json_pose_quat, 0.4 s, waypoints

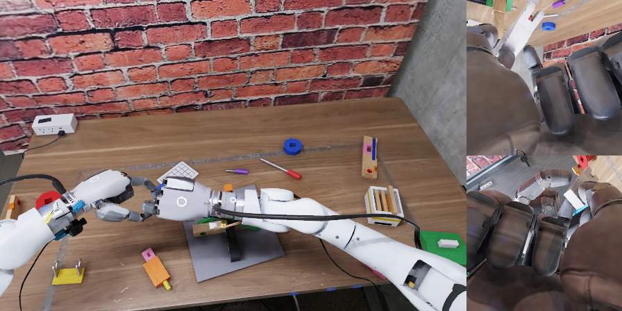R 465 186 219, 61 49 -62, -13 -71 -69, 8, tips -51 -157 226, -50 -170 226, -26 -147 132, -5 -150 127, 11 -158 120. L 471 198 214, 0 -56 -83, 92 -31 22, 32, tips -74 147 217, -72 188 217, -34 149 119, -14 153 120, 4 157 115. Camera 41 66 873, 64 -10 -76, -15 -99 0
{"right": {"position": [0.465, 0.186, 0.219], "rotation": [0.334, -0.882, 0.181, -0.278], "gripper": 0.008, "thumb": [-0.051, -0.157, 0.226], "index": [-0.050, -0.170, 0.226], "middle": [-0.026, -0.147, 0.132], "ring": [-0.005, -0.150, 0.127], "little": [0.011, -0.158, 0.120]}, "left": {"position": [0.471, 0.198, 0.214], "rotation": [0.243, 0.795, 0.533, -0.161], "gripper": 0.032, "thumb": [-0.074, 0.147, 0.217], "index": [-0.072, 0.188, 0.217], "middle": [-0.034, 0.149, 0.119], "ring": [-0.014, 0.153, 0.120], "little": [0.004, 0.157, 0.115]}}

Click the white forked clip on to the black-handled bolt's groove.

{"right": {"position": [0.465, 0.185, 0.220], "rotation": [0.332, -0.882, 0.179, -0.281], "gripper": 0.000}, "left": {"position": [0.479, 0.229, 0.236], "rotation": [0.242, 0.795, 0.534, -0.157], "gripper": 0.034, "thumb": [-0.074, 0.148, 0.217], "middle": [-0.034, 0.149, 0.120]}}
